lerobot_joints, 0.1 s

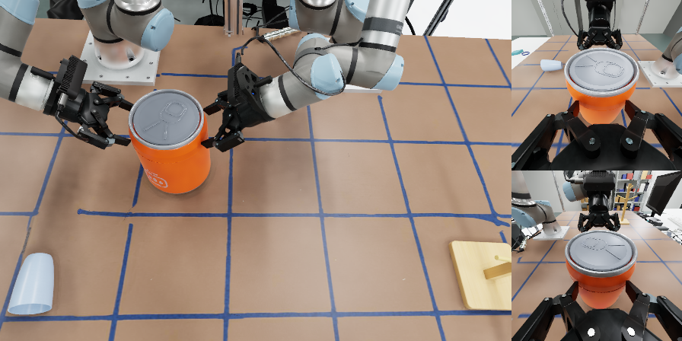R joints 62 -93 125 -90 -44 -132, 415 -219 187, 0 82 -57, 100 0 1, 89. L joints -102 -101 -126 -27 37 69, 415 -65 184, 0 -82 -58, -100 0 0, 89. Camera 870 7 807, -49 7 -87, 2 100 6
{"right_j1.pos": 62.3, "right_j2.pos": -93.0, "right_j3.pos": 124.5, "right_j4.pos": -89.5, "right_j5.pos": -44.2, "right_j6.pos": -132.2, "right_grip.pos": 100, "left_j1.pos": -101.7, "left_j2.pos": -101.3, "left_j3.pos": -125.6, "left_j4.pos": -27.0, "left_j5.pos": 37.2, "left_j6.pos": 69.4, "left_grip.pos": 100}

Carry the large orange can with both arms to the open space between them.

{"right_j1.pos": 62.4, "right_j2.pos": -91.6, "right_j3.pos": 125.5, "right_j4.pos": -91.4, "right_j5.pos": -44.2, "right_j6.pos": -132.3, "right_grip.pos": 100, "left_j1.pos": -101.5, "left_j2.pos": -102.5, "left_j3.pos": -126.4, "left_j4.pos": -25.1, "left_j5.pos": 36.9, "left_j6.pos": 69.6, "left_grip.pos": 100}
